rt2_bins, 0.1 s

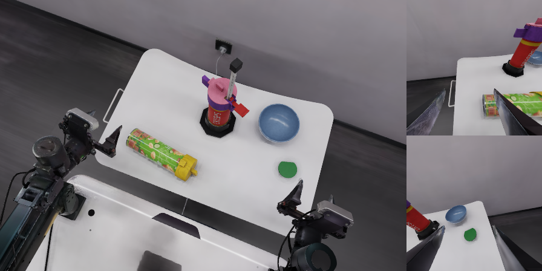R 243 -307 193, 97 -2 -23, -7 -97 -22, 88. L 240 282 171, 92 -15 -35, -16 -99 -2, 88. Camera 75 -68 912, 28 10 -95, 34 -94 0

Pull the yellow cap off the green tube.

0 128 128 128 128 128 128 0 128 125 125 133 132 115 0
